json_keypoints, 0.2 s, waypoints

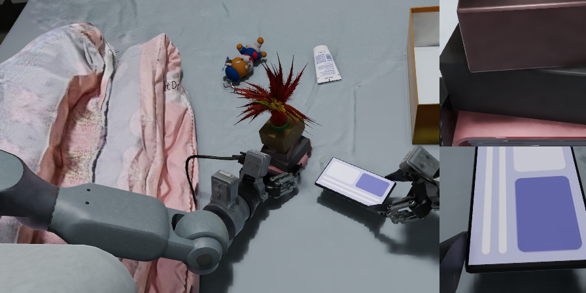R 487 -241 63, 39 68 -62, 87 -49 0, 72. L 610 -61 12, 84 -40 -36, -43 -90 0, 74. Camera -18 -202 850, 60 26 -76, 13 -96 -23
{"right": {"points": [440.1, -323.5, 136.9, 446.9, -218.6, 63.0, 526.7, -264.1, 62.9]}, "left": {"points": [508.9, -12.8, 55.8, 589.9, -103.2, 12.5, 630.0, -18.2, 12.2]}}

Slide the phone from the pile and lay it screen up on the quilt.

{"right": {"points": [414.5, -318.0, 182.8, 427.3, -215.8, 110.7, 493.1, -251.7, 110.5]}, "left": {"points": [508.5, -12.9, 51.1, 591.0, -100.0, 8.1, 628.0, -22.2, 7.8]}}
